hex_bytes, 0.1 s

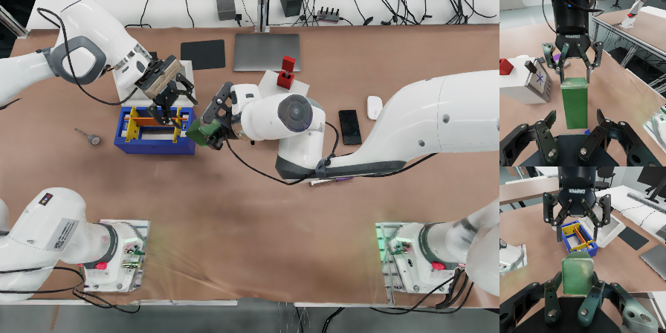R -119 666 339, -55 78 30, 48 0 88, 65. L -201 659 377, 53 78 -33, -50 -3 -87, 84. Camera 933, -2 95 31, 100 2 0

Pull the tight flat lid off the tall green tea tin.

800800800800800800B817FB7FB8018087FB805000
